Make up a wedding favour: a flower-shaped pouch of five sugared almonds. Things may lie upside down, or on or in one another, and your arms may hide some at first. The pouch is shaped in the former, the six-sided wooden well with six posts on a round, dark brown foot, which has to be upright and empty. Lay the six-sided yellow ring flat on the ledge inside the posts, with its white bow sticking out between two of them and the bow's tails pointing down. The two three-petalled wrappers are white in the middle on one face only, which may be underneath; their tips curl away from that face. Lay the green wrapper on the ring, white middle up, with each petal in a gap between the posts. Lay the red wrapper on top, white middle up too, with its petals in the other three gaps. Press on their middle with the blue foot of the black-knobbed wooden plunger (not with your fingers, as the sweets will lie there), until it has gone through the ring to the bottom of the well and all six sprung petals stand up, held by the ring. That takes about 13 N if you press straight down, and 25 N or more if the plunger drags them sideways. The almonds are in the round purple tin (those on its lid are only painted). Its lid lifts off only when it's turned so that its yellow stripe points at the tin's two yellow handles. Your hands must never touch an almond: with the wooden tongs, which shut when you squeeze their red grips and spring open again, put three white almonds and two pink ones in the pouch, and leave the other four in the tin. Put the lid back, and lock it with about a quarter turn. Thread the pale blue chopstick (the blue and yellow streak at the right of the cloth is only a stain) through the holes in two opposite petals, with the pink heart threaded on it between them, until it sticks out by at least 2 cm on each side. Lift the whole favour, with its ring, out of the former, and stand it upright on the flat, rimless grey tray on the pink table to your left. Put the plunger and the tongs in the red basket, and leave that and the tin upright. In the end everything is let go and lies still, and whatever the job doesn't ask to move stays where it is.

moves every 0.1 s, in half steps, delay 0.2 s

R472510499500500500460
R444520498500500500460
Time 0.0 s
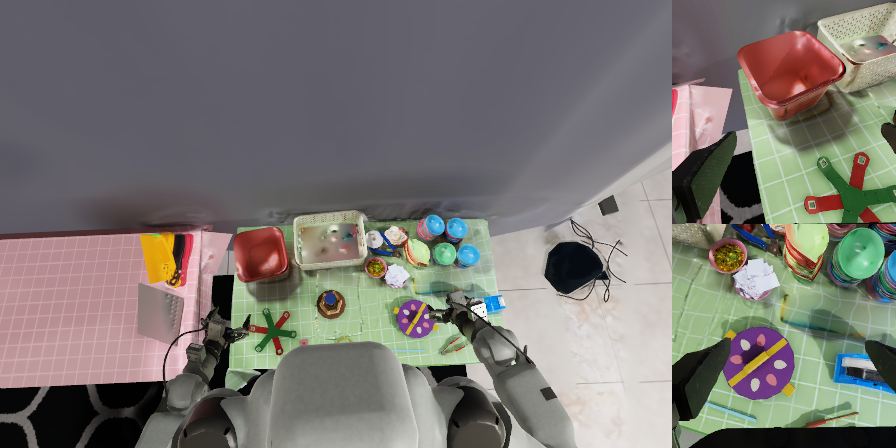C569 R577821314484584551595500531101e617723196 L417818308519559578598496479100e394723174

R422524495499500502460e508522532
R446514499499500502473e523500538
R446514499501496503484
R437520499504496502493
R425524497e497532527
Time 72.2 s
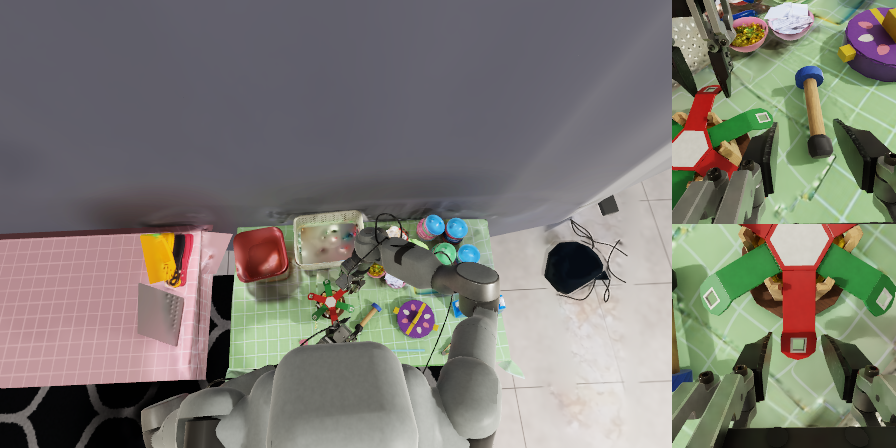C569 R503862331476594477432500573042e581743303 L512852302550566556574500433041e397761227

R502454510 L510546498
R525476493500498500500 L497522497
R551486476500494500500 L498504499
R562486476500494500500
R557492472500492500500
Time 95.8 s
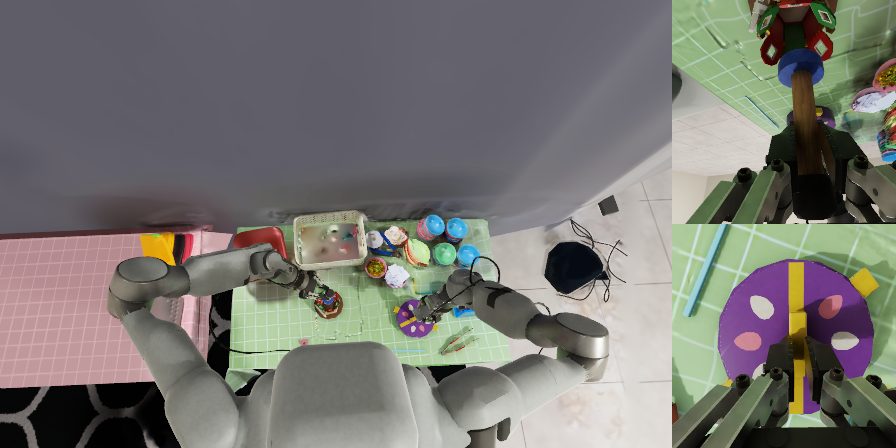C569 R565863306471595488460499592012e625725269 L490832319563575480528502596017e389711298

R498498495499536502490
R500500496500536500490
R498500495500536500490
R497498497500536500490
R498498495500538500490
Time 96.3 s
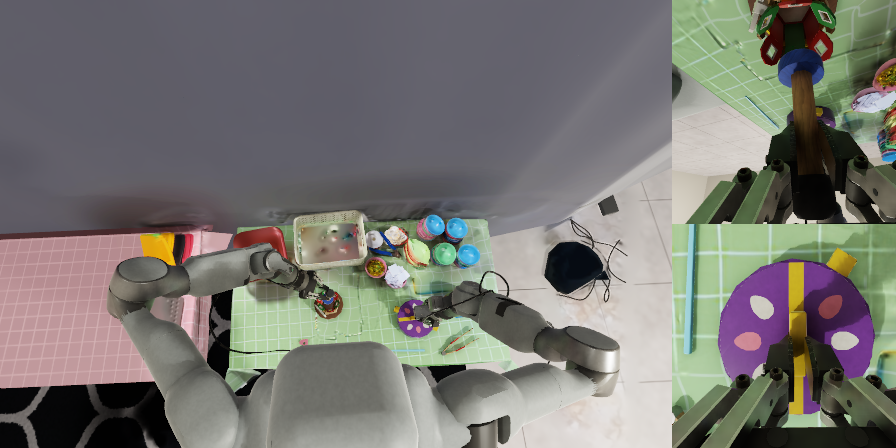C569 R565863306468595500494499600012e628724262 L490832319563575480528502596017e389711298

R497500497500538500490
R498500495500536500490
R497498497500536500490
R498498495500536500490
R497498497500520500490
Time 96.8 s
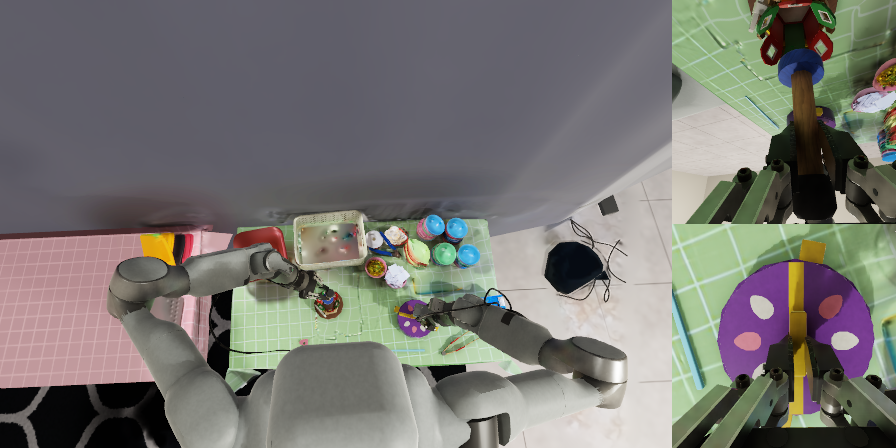C569 R565863305470595511529498596012e630723257 L490832319563575480528502596017e389711298

R497500497
hold
hold
R499494497 L485478515499488502490
R499490497 L470458529499474502490
R500488500 L469458532501474503490
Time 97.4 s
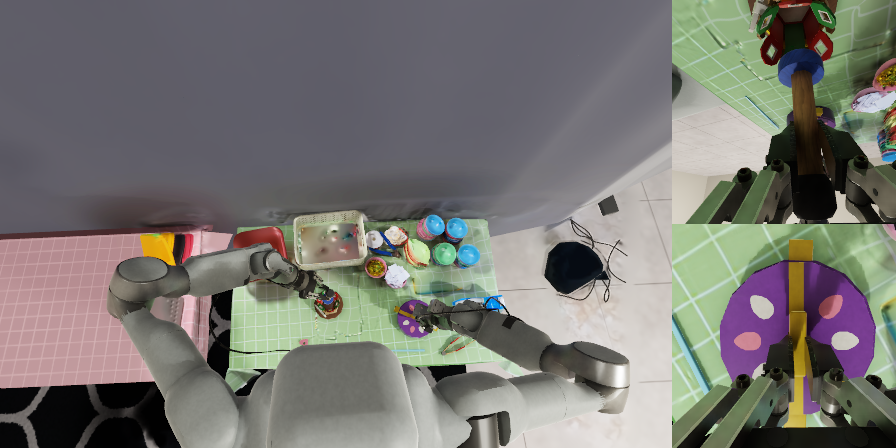C569 R564863305472595515541498591012e630723254 L490831320563575481527502596017e388710297

R501486503 L467466532499474502490
R500484504 L461466540499470502490
R500488504 L464478534500476504490
R498468506 L464484534500476504490
R496448505 L456486542499470502490
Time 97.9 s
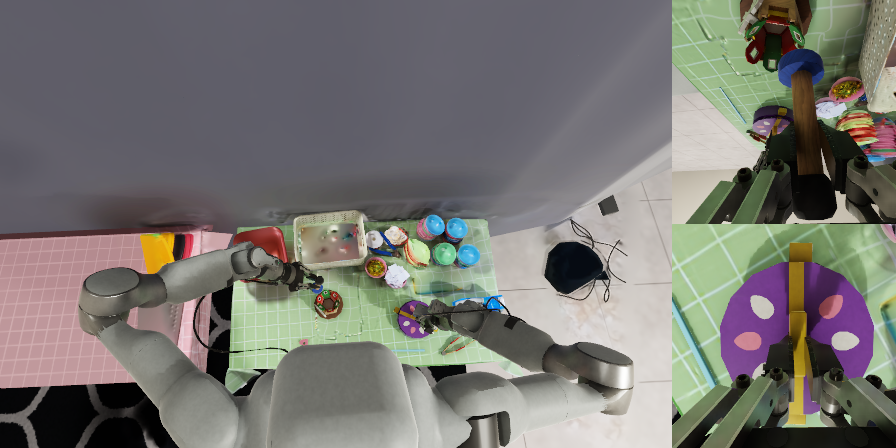C569 R564861304472595514541498591012e631721254 L481823328564577496503503600017e379704289

R494452508 L458492538499476502490
R464470504501490503490 L461496536500478504490
R437482499499480502490 L454498546500472504490
R428486502499480502490 L454498541498474504490
R430490501499482502490 L455500540498476504490
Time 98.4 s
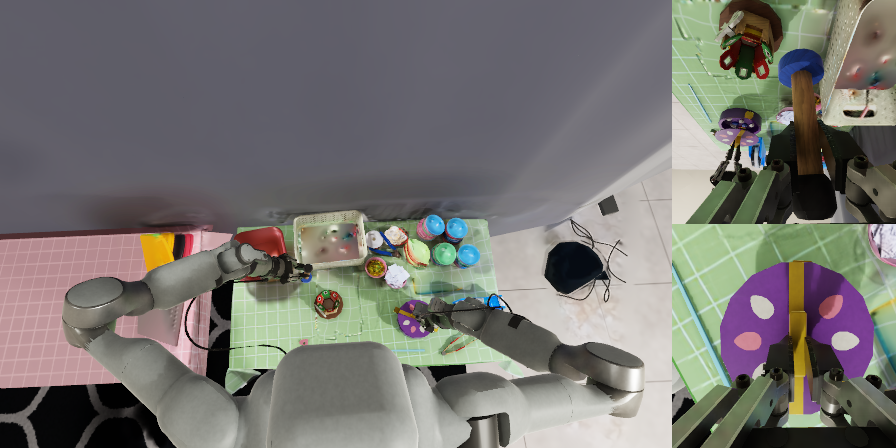C569 R561853304472595513537499593012e632718254 L471820338562578510480504598017e374702283

R428494500500480500490 L451502544500474504490e487508475
R425494498499478502490 L448504545500472504490e487510475
R423496498499478502490 L451504544499472502490
R428502500500478500490 L449504543498472504490
R426502499499478502490 L447504543498472504490
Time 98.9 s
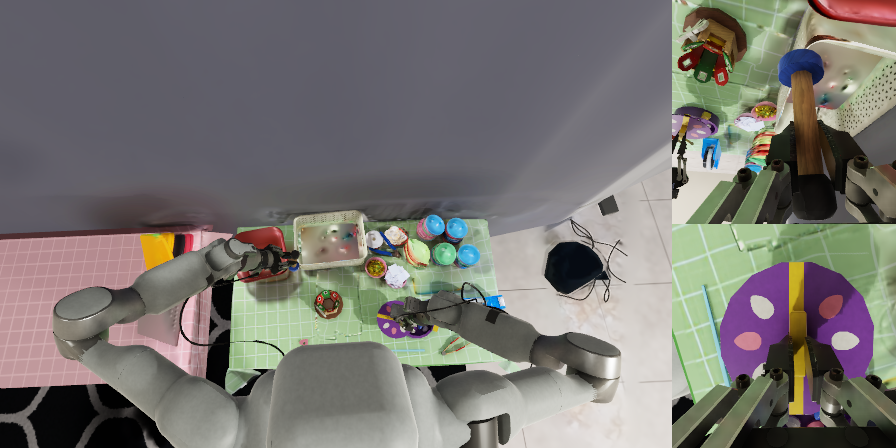C569 R543852303470595506519500598012e627726260 L461819348556580523458504591017e371703278

R436518501498478499490 L449504543498474504490
R443534502498478499490 L444508546500472504490
R450536500500480500490 L449506543500474504490
R469542502501484498490 L446512540498472506490
R480550502498486499490 L443514547498468506490
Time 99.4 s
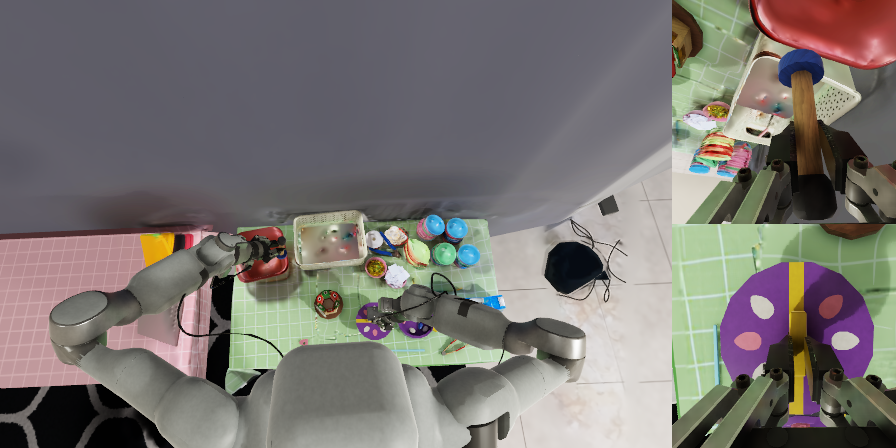C569 R526857302469595499498501600012e618737269 L449820360547581535437503578017e370704276

R490542502498492499490 L456512538498474504490
R502532505 L458520537500476504490
R503526503 L452532541498472504490
R502522501 L456532531498476504490
R500512500500500500529 L473518517498488504490e503518497
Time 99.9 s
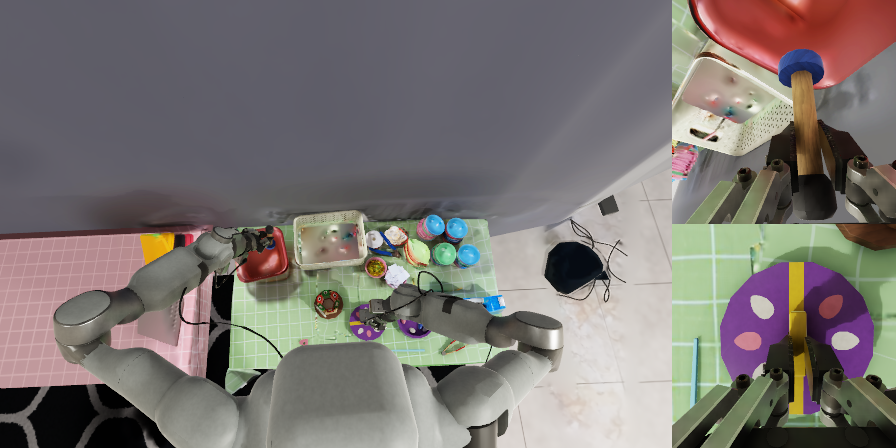C569 R522867302470595496490501600012e612743274 L438823370535583544420502560017e371706276

R499502502500500500529 L490506502e501512494
R500500500500500500524 L495502502
R500500500500500500508 L494502499
L494504499
L494504499
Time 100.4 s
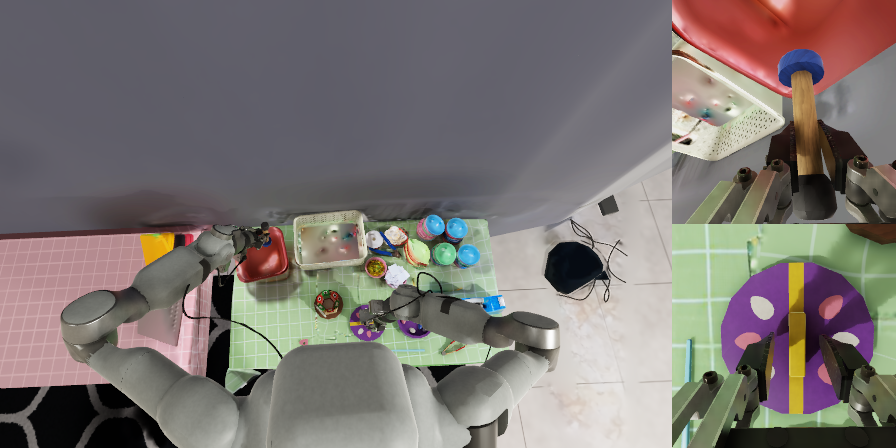C569 R522869302470595496490501600039e610744274 L434826373531583546415502553017e372709277

L494502499
L496500500
R506480502
R510466502
R510460507
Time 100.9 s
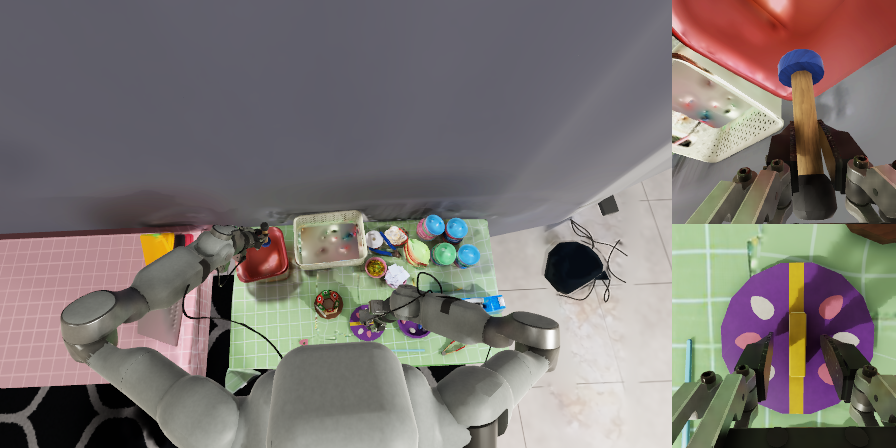C569 R522868302470595496490502600040e611743274 L434826373530584546415502553017e372709277

R506466507
R504472506
R505478504
R505482504
R505484504
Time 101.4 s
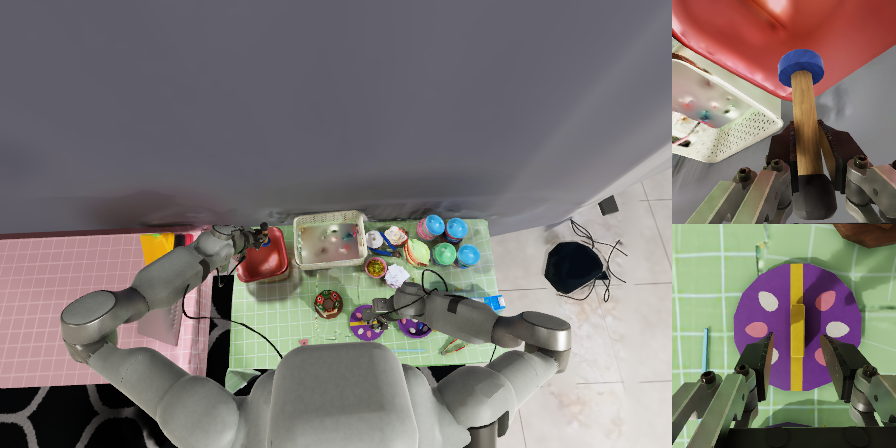C569 R524861302470595496490502600040e614740273 L434826373530584546415501553017e372709277

R502486505
R502486505
R503486503
R505486504
R503490503
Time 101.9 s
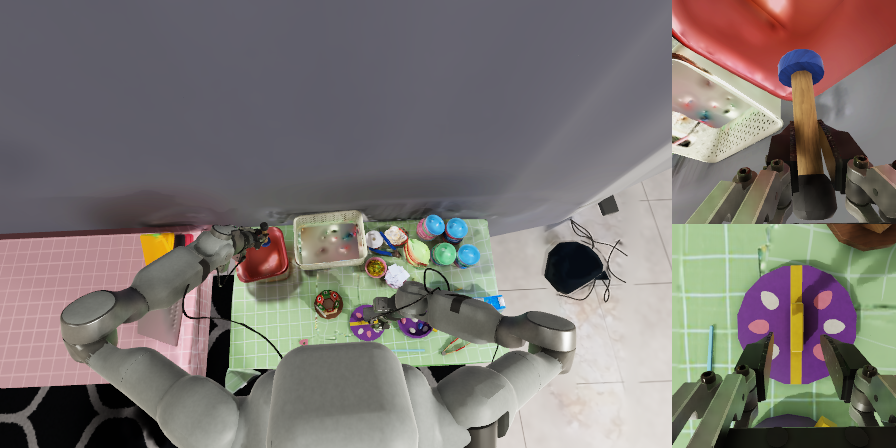C569 R525858302470595496490502600040e616738273 L433826373530584546415501553017e372709277

R502494505
R502498505
R502498505
hold
hold
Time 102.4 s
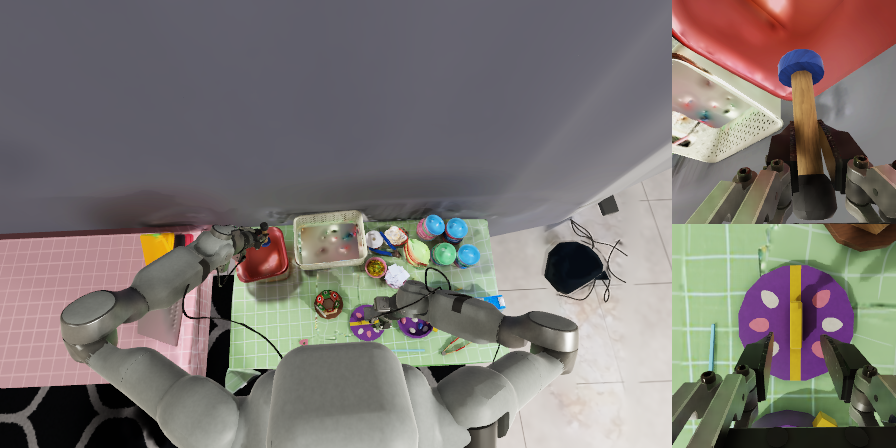C569 R525857303470595496490501600040e617737272 L433826373530584546415501553017e372709277

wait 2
R512500497507512503507 L500530500
R525500491513526505507 L500560500
R523502477507520503505 L503558493
R518500479507520505500 L500560489
R520498489512528507500 L502566496
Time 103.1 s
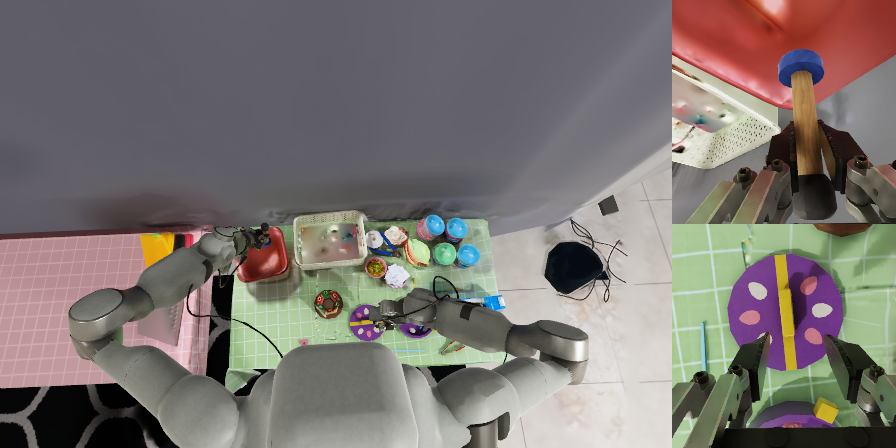C569 R529857303468595505501495600046e620735267 L433832374530583546415501553017e374712279

R521502481507520503500 L501558492
R518500479508520506500 L499558493
R524496490514528508500 L501566498
R523504477506518502500 L503554493e518536503
R518502479507520505500 L499542491e513528499
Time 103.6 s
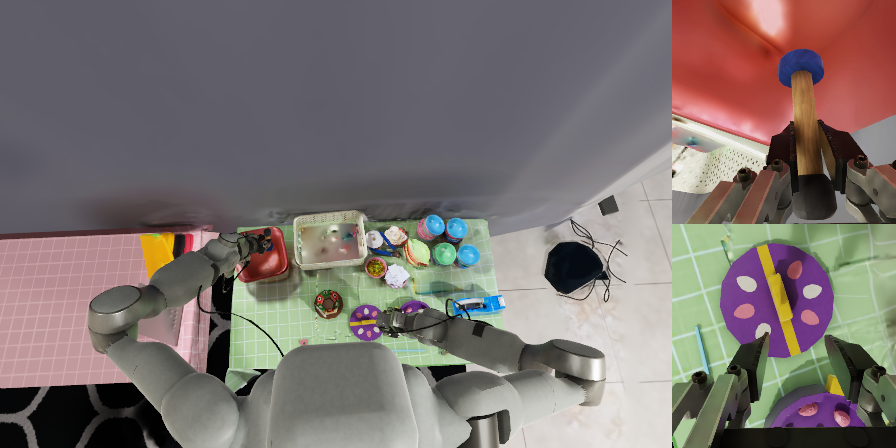C569 R534856302466591522524485596047e625732256 L433845374530583547415501553017e378719282

R524498490514530508500 L503534499
R537504474513534505500 L505536498
R532502475515534506500 L503534497
R532502477514534508500 L502520496501500498526
R535504474512534507500 L502510494501500498526
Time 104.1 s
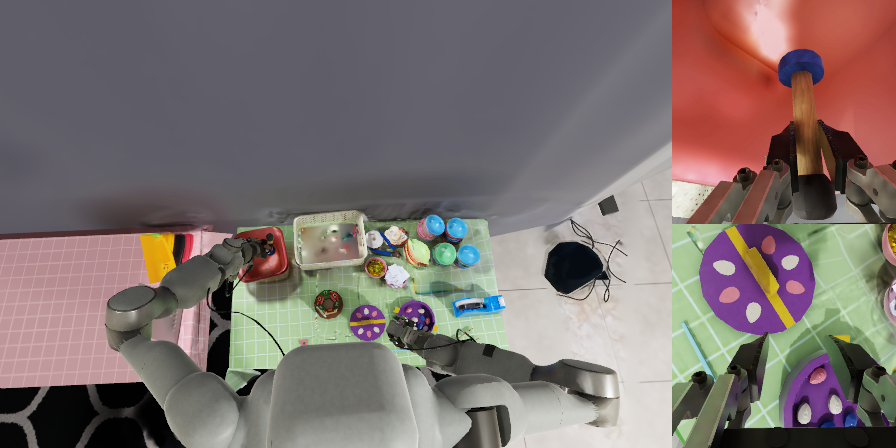C569 R542856300470586541548477585047e628729247 L433855374530583546415501553017e382725283

R538506477515534506500 L502506494500500500521
R534506477514534508500 L502504496500500500506
R534506475512534507500 L504502495
R537504479513534505500 L504502495
R535506478512536507500 L503502497
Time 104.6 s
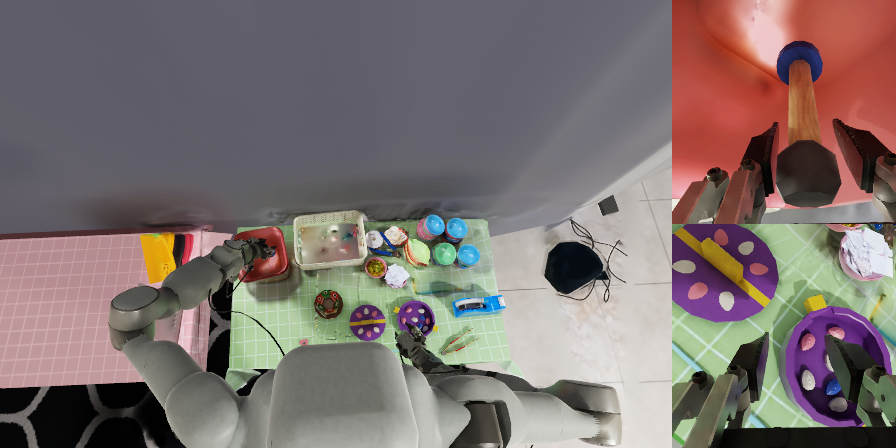C569 R550856296480576561574470561047e627731238 L433857374530583547415501553041e383727283

R535506478510536507500 L503502497
R530506480508530506500 L494476484
R524504484507524505500 L484450471
R523504486505524504500 L478436469
R515504491504516502500e488512473 L493454480
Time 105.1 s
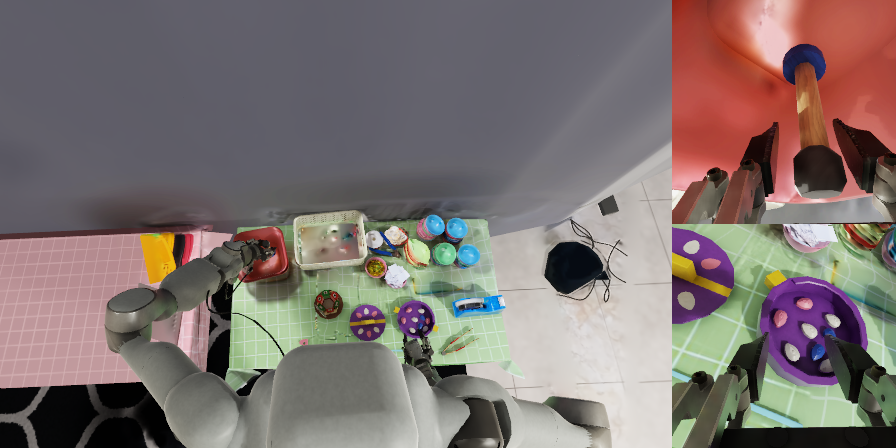C569 R559856293496568573590470533047e624736230 L432854371530583547415501553041e381725282

R513504490503516503500e486512472 L500450485
R523502488505520504500 L496436483
R523502486507524505500 L491424485
R515504489503516503500 L499446493
R514504488503516503500 L503446497
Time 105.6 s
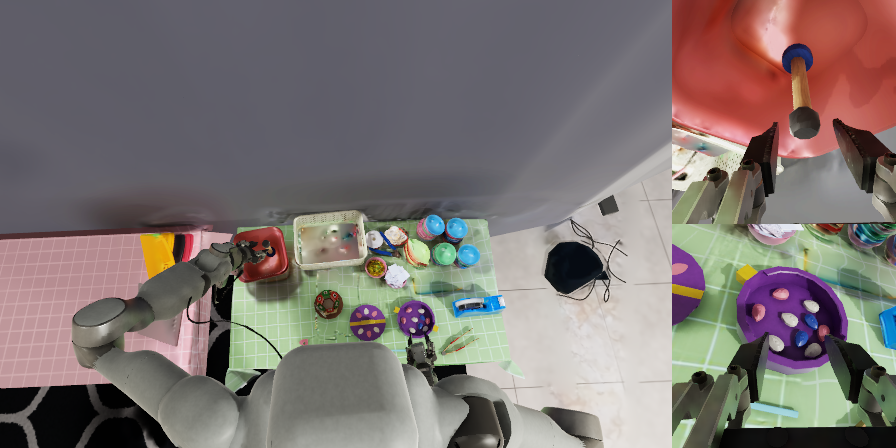C569 R564856292507565576595472515047e620739224 L428840365530583546415501553041e372715274

R522500490505520504500 L500434496
R520504484502524505500 L496420498
R515502489501516503500 L502442501
R519500491502522505500 L504472502
R532500485503534508500 L504492502
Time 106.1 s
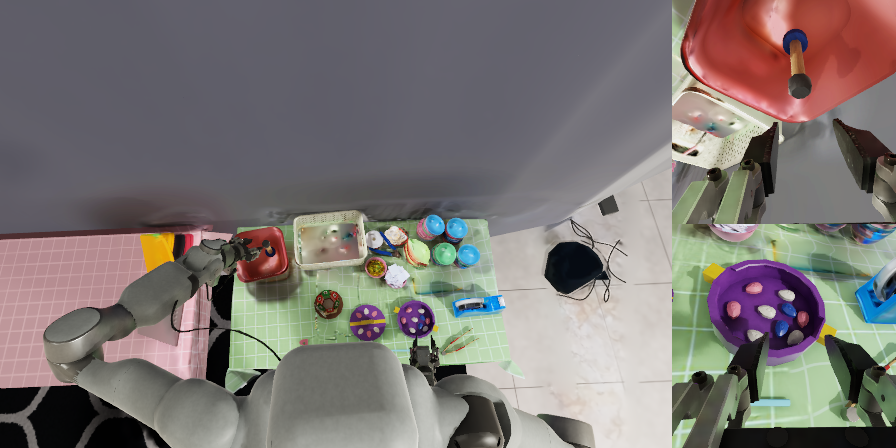C569 R568857290517563576597476498047e617742220 L427826363530583546415501553041e367708268

R531502483502538510500 Le500508496
R534504482502538510500 Le500508496
R535502484502538510500e476510459
R533504484502538510500e472508453
R534504482502538512500
